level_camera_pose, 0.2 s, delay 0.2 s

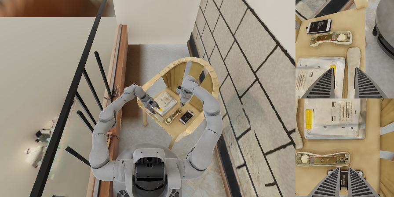R 317 1178 735, 0 100 4, 72 -2 70, 16. L 86 1213 706, 49 87 -4, -63 32 -70, 51. Camera 1352, 1 82 57, 100 -1 0
R579794434500600504572498570016 L522803427549587496437532430051

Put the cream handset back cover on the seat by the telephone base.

R579794434500600504572498570018 L523801427549587496437533430052
